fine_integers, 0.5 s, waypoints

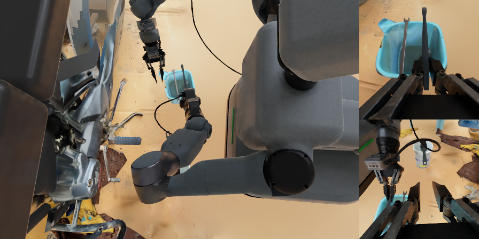R 361 -155 291, -23 79 -57, 95 30 3, 23. L 244 -163 155, 18 -73 -66, -97 -24 0, 10. Camera 253 251 1383, 1 -22 -98, -100 -7 0
36130,-15459,29116,-13286,-18517,-7300,2299,24430,-16272,15458,19471,-15249,8843,1042

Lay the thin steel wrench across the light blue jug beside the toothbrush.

36143,-15443,29131,-13297,-18514,-7305,2346,24524,-16298,14415,19500,-15312,8803,2758
